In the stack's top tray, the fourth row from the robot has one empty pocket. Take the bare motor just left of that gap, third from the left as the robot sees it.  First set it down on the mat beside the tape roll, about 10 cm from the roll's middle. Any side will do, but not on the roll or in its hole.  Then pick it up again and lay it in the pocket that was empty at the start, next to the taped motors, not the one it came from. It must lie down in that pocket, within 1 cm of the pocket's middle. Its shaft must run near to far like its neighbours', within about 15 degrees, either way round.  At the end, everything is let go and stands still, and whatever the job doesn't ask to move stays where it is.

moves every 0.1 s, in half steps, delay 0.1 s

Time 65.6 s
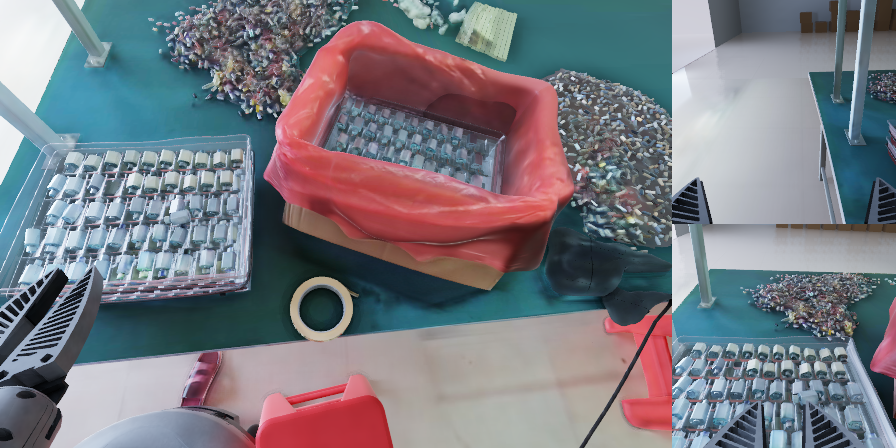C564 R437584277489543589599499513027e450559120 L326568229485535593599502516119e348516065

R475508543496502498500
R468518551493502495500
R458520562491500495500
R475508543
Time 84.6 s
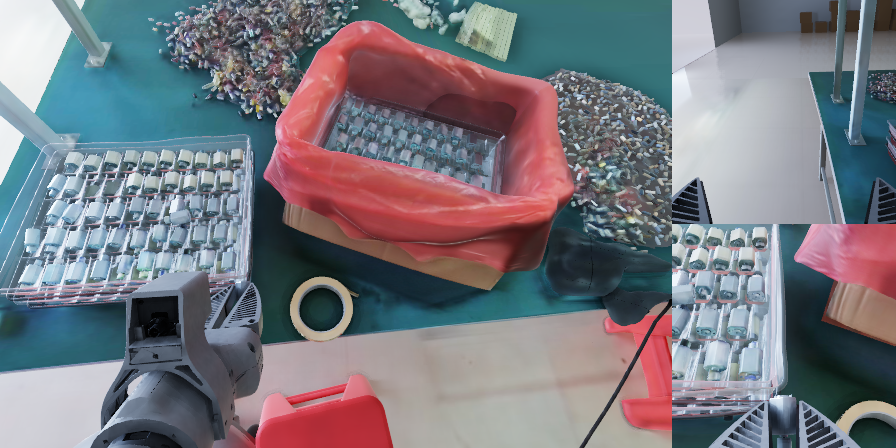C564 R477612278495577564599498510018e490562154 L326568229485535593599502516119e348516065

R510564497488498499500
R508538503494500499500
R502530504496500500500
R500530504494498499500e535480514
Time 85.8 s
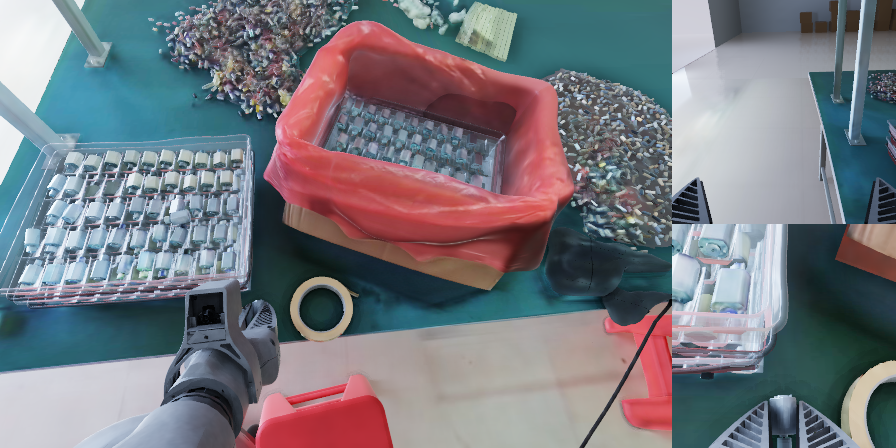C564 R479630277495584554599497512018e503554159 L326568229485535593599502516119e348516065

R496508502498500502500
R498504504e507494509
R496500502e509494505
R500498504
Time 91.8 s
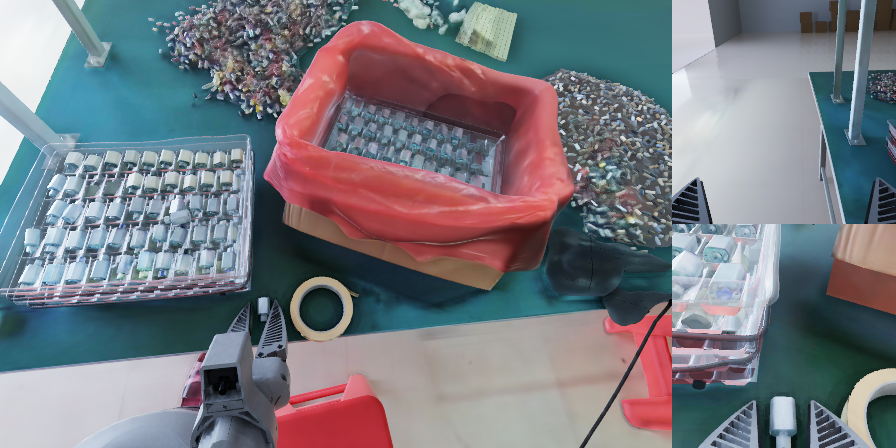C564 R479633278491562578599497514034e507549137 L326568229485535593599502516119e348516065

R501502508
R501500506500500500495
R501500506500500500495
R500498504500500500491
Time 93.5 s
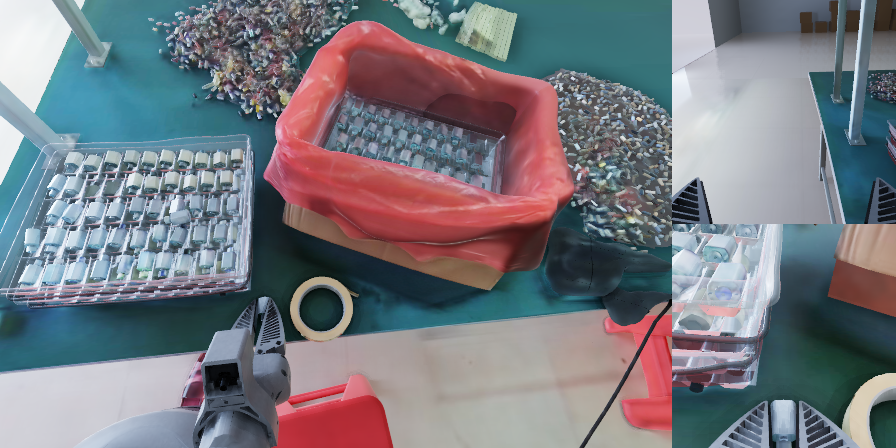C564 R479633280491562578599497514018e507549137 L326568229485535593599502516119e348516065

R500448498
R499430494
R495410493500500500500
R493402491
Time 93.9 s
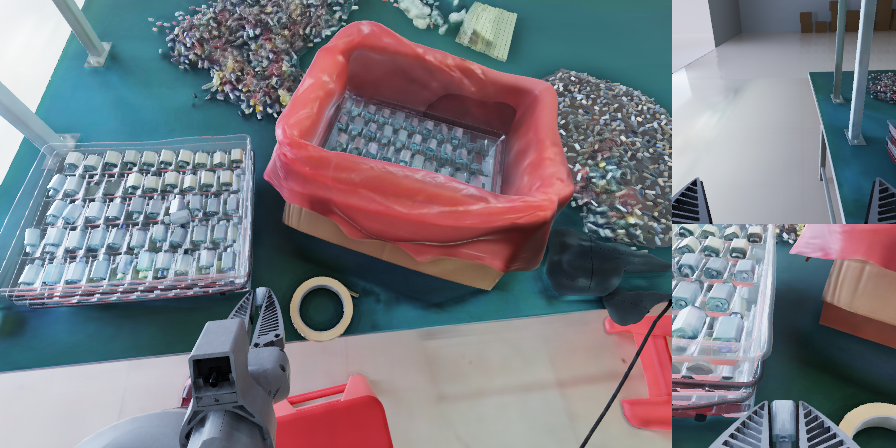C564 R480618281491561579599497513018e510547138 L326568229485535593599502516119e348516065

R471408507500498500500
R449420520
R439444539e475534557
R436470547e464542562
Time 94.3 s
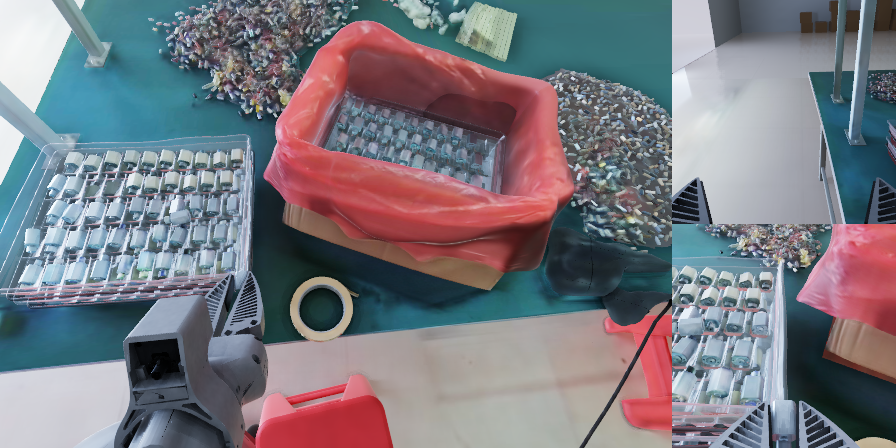C564 R473604283491561578599497514018e510547144 L326568229485535593599502516119e348516065

R434482549
R440484551
R440486551
R440488551
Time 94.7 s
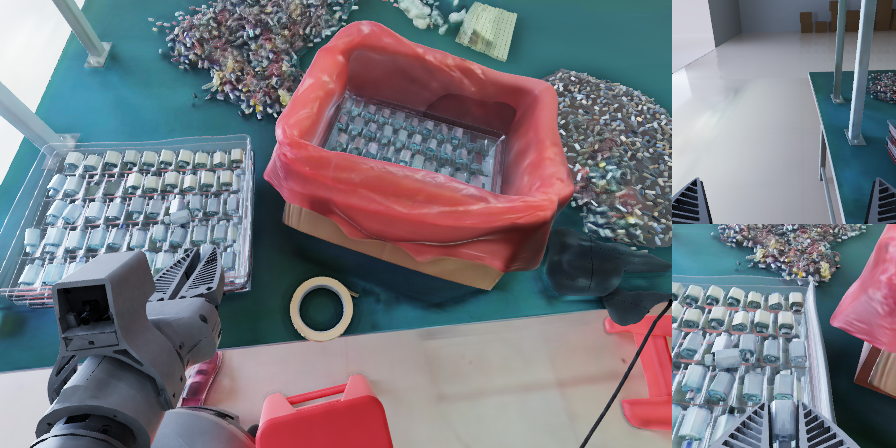C564 R460603292491561578599497514018e502555156 L326568229485535593599502516119e348516065

R438488551500500500500
R438488549e426534566
R436486549498500500500e418530561
R434492547
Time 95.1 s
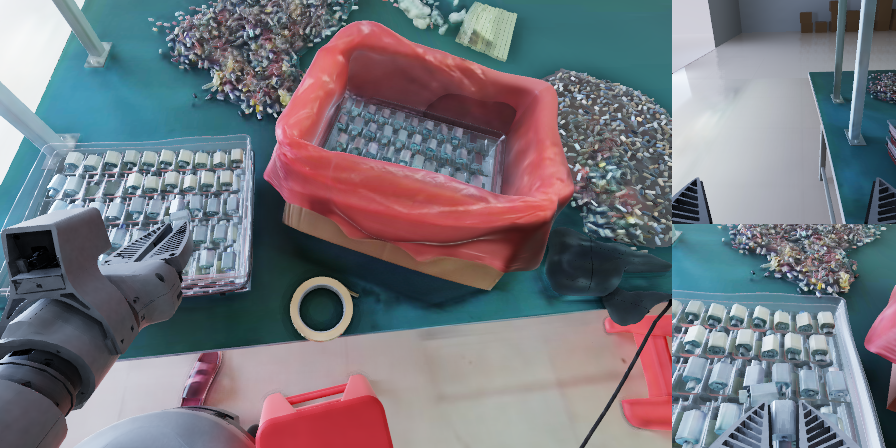C564 R448603300492563578599496514018e491560167 L326568229485535593599502516119e348516065

R434490549
R438490549498502500500
R438490547e415506554
R434488549498500502500e413502552
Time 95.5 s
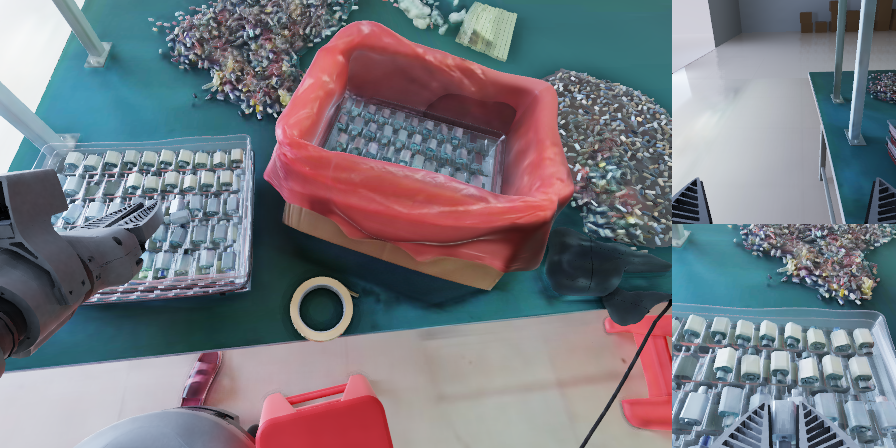C564 R437602310493564577599495513018e477562179 L326568229485535593599502516119e348516065

R429496542496498502500
R430496544496498500500
R438494545496500500500
R447492540e433482538
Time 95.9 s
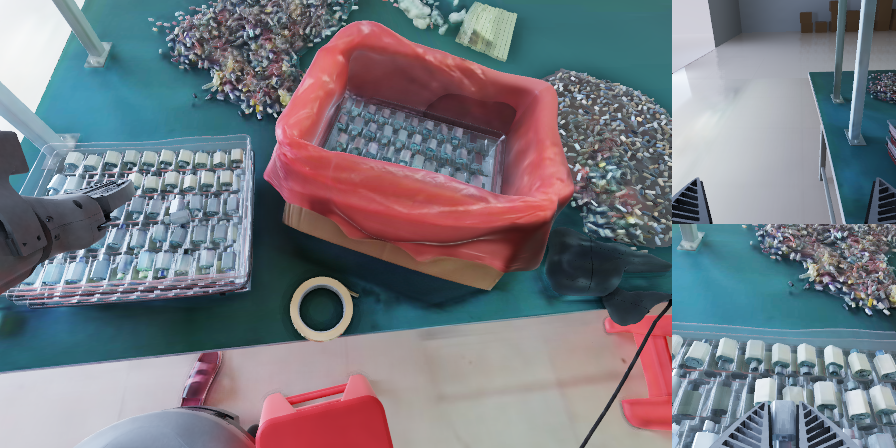C564 R423603319493566574599496514018e462560188 L326568229485535593599502516119e348516065

R462492528e445488522
R466504516498500502500
R474510517
R476510517498500500500
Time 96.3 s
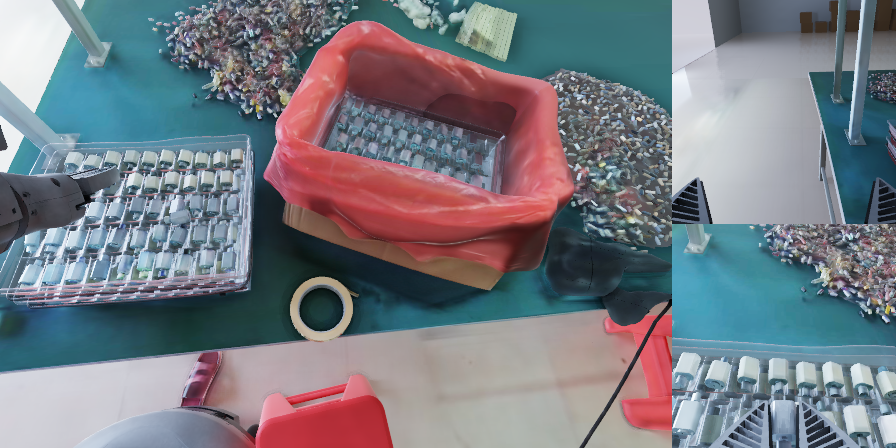C564 R417604322493567574599496513018e455558192 L326568229485535593599502516119e348516065

R480506514
R484502512
R487502509e475496503
R491504507e478498499
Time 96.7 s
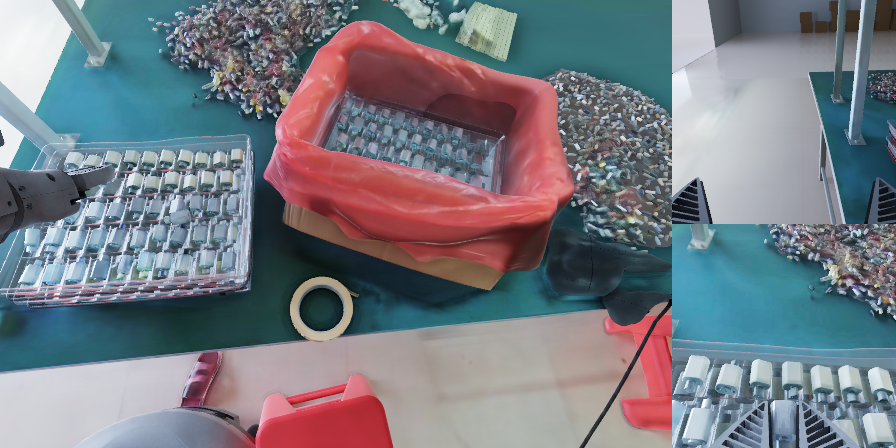C564 R415605325493567574599495513018e452557194 L326568229485535593599502516119e348516065

R492512499
R498518496496500500500
R500516498
R498508500
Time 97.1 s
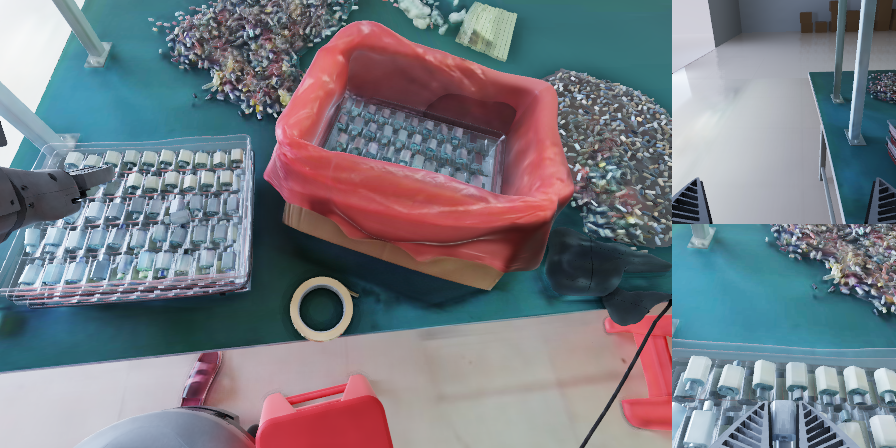C564 R414608324493569572599496513018e450557194 L326568229485535593599502516119e348516065

hold
hold
R498498502
R498498502
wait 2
R500502504
R500506504
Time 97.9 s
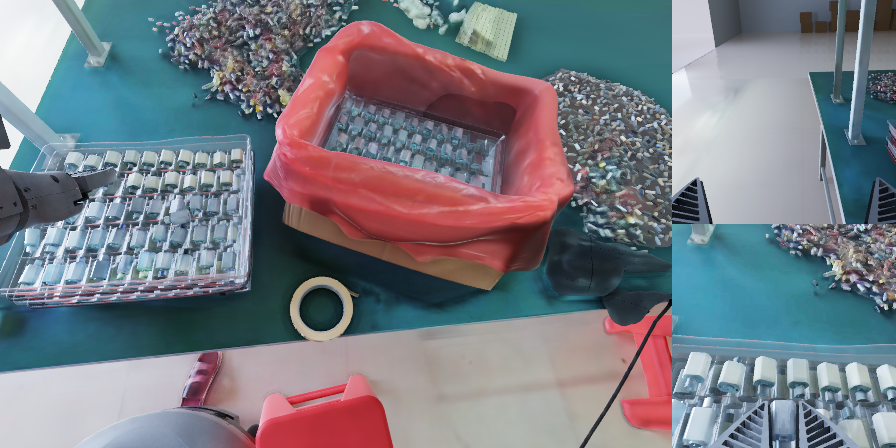C564 R413608325493569572599496514018e450557194 L326568229485535593599502516119e348516065

R502510504
R502510504
R502510504
R502510502
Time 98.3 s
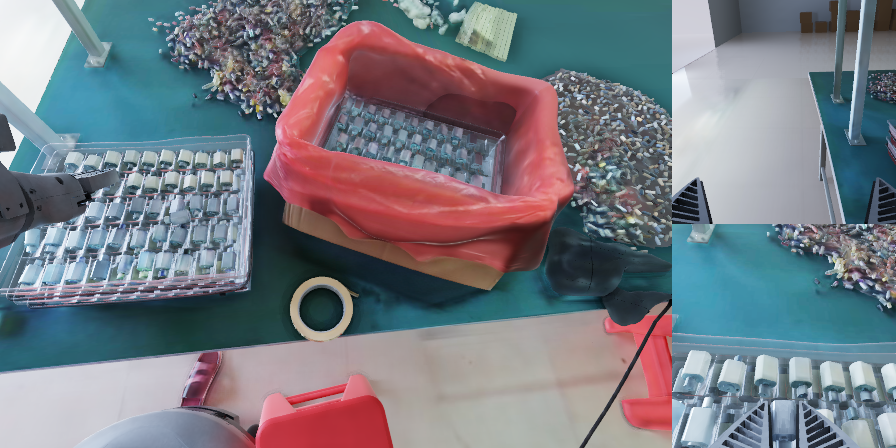C564 R413610325493569572599496514018e450557194 L326568229485535593599502516119e348516065

R504512500
R502512500e491502493
R502512498e489502491
R499516494
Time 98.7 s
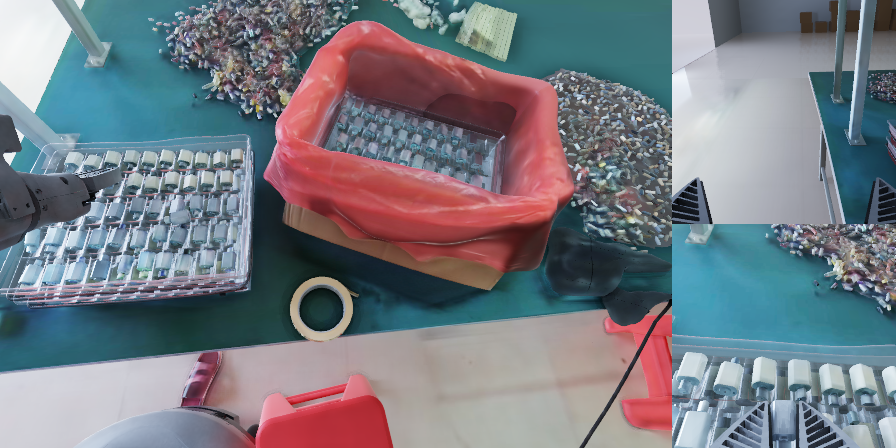C564 R413611326493568573599496514018e450557194 L326568229485535593599502516119e348516065

R503516492
R505514495
R504512496
R504510498
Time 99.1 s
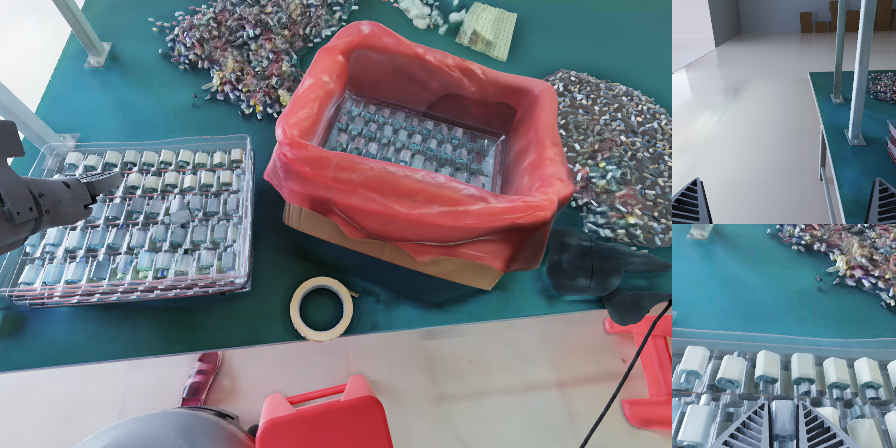C564 R413613326493568573599496514018e449557193 L326568229485535593599502516119e348516065

R502506496
R502504496
R500504496
R500504496
R500504496
R500504496
R500504496
R500504496
R500504496
R500504498
R500500500
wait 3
R500500500500500500514
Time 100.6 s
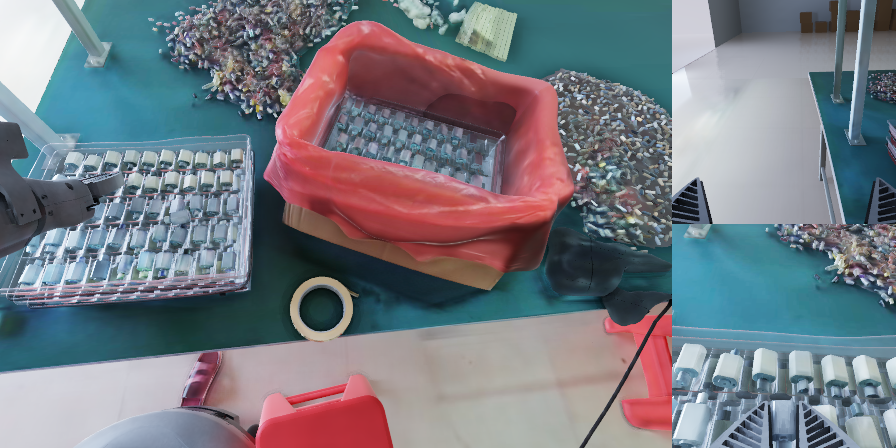C564 R413613326493568573599496513018e449557193 L326568229485535593599502516119e348516065

R500500500500500500505
hold
R496502500
R496502500
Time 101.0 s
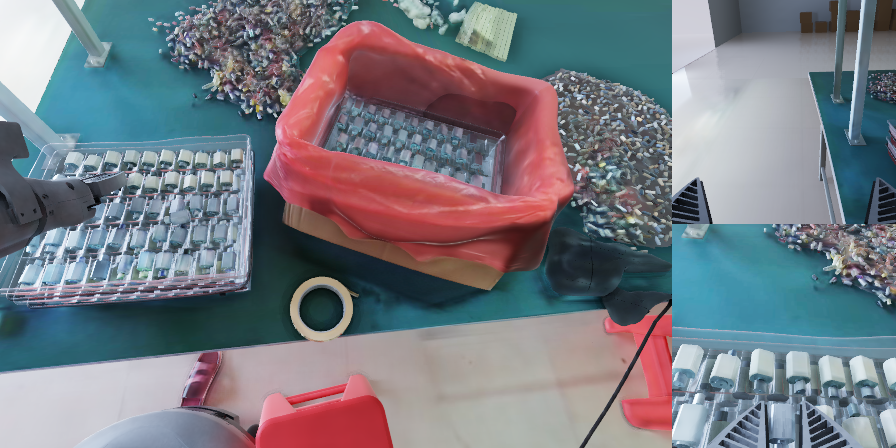C564 R414613326494568573599495513022e449557193 L326568229485535593599502516119e348516065

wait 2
R496494498
R496486496
R495468491502500502505
R499454488504500502505
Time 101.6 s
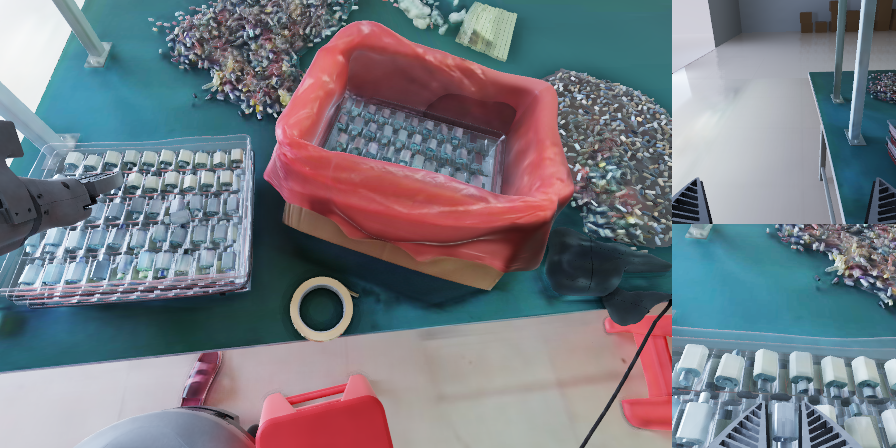C564 R413609325493568573599496514024e449558191 L326568229485535593599502516119e348516065

R504442468506500501537
R506434452510500501535
R505444444510500501540
R509456443510500501533e498526435
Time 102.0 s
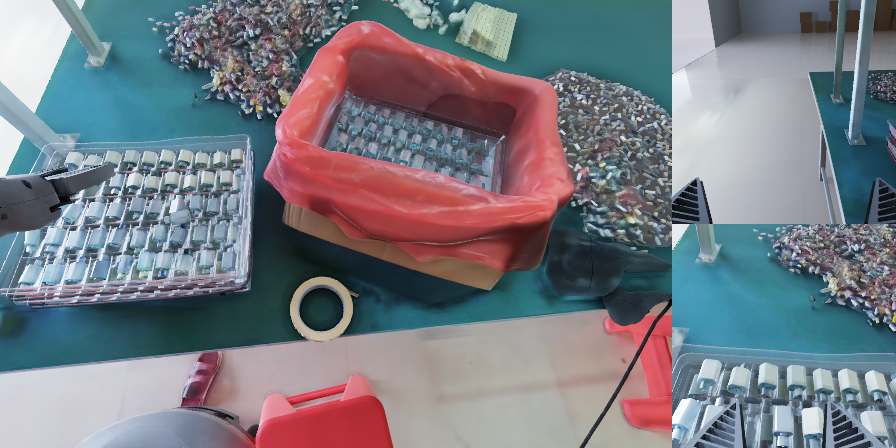C564 R414598317492563577599495514069e449560186 L326568229485535593599502516119e348516065

R509470457508500503521e494518447
R504482468504500502507
R506492487
R508496497
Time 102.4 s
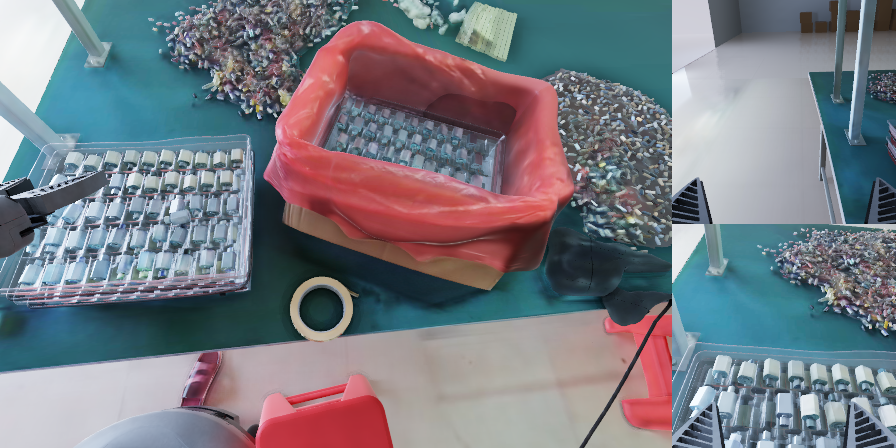C564 R414594311491561579599496515090e449563178 L326568229485535593599502516119e348516065

R508498503
R508498503
R508498503
R508498503
R508498503
R508498503
R506498503
R504498502
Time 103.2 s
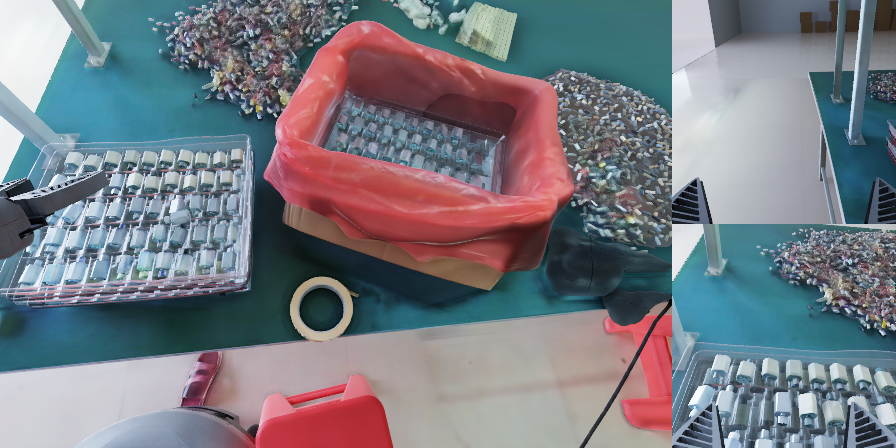C564 R414593311491561579599496514090e449563178 L326568229485535593599502516119e348516065

hold
hold
hold
hold
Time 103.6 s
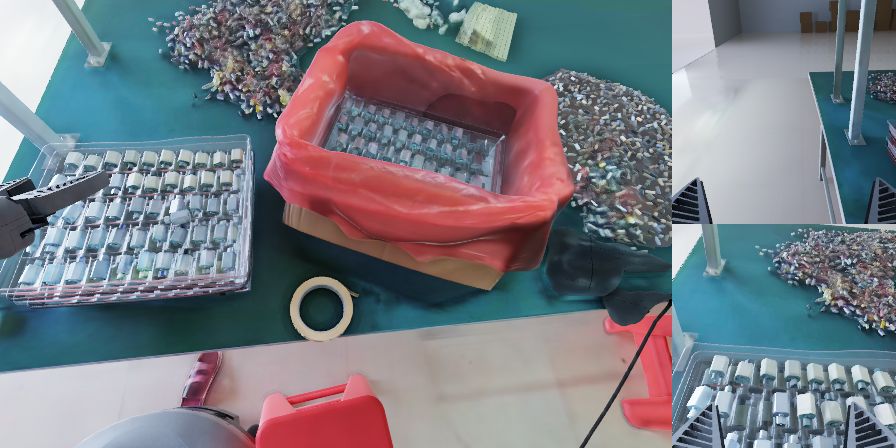C564 R415593311492560579599496514090e449563178 L326568229485535593599502516119e348516065

hold
hold
hold
hold
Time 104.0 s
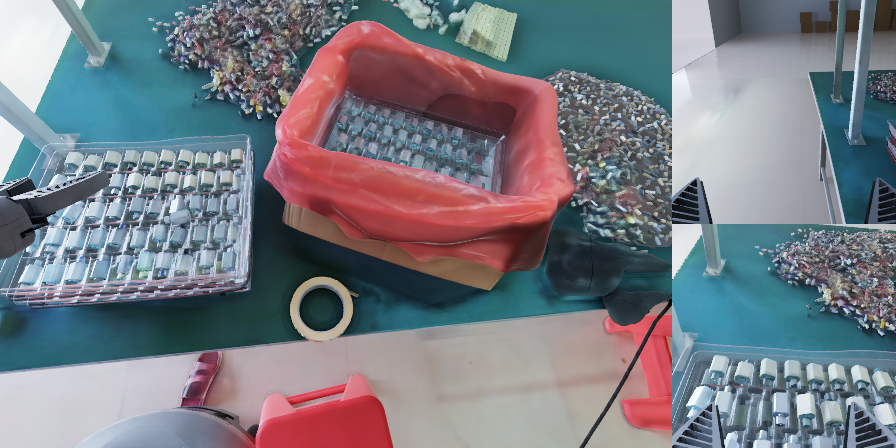C564 R415593311492560579599496514090e449563178 L326568229485535593599502516119e348516065

hold
hold
hold
hold
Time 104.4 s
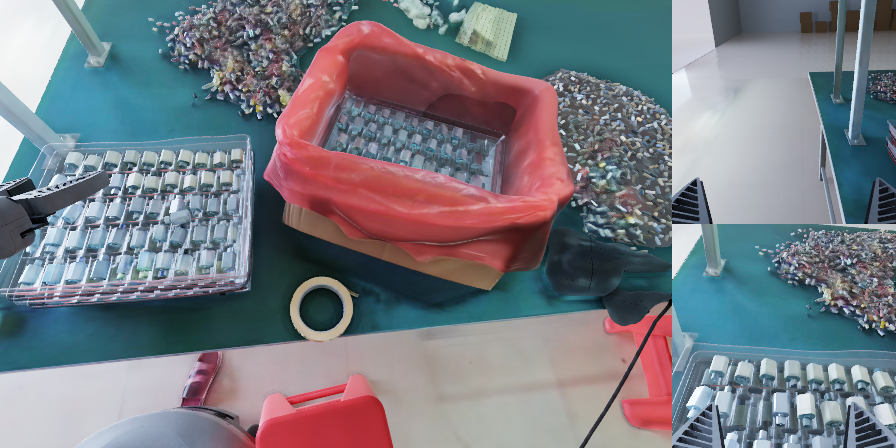C564 R415593311492560579599496514090e449563178 L326568229485535593599502516119e348516065

done
